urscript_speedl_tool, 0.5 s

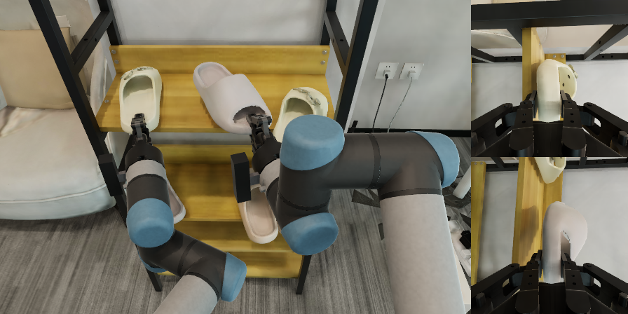R 31 481 545, -25 13 96, -6 -99 12, 21. L -218 529 603, -25 6 97, 0 -100 6, 28. Camera 1401, -1 72 69, 100 1 0

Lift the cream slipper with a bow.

speedl(in_tool([0.000, 0.000, 0.000, 0.00, 0.00, 0.00]), a=5) # right
rq_move(255) # right
speedl(in_tool([0.000, 0.000, 0.000, 0.00, 0.00, 0.00]), a=5) # left
rq_move(255) # left
